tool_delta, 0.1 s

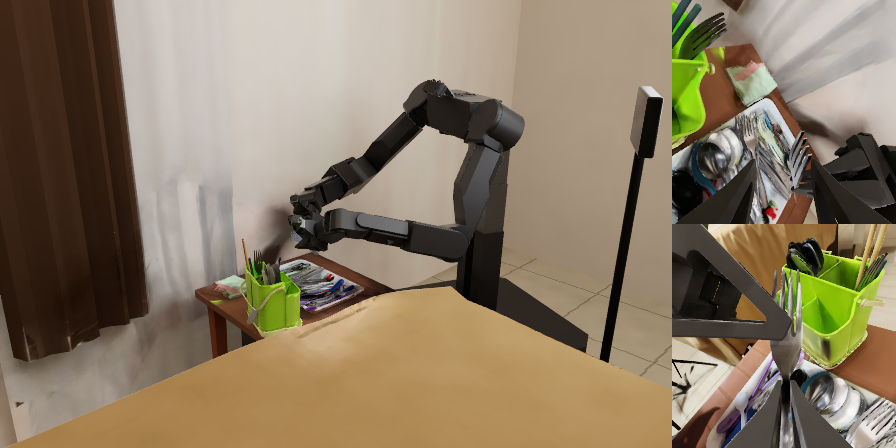R -99 690 1740, -6 44 -90, -94 28 20, 6. L -108 666 1689, -71 49 51, 4 -70 72, 42. Camera 868, 0 34 94, 100 0 0

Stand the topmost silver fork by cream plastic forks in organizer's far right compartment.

R500500500500500500494 L500506509499499499480
